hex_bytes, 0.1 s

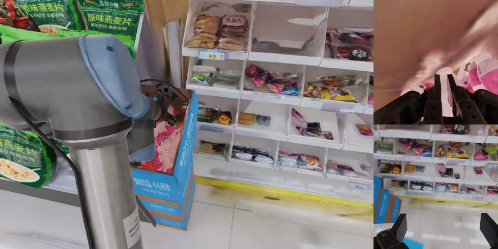R 371 324 253, 4 87 49, 99 1 -11, 88. L -127 827 571, 18 86 48, 78 17 -61, 10. Camera 900, -5 84 54, 100 6 0

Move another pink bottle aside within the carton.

8008008008008008000007FD7F37CF82A7C377D7F5
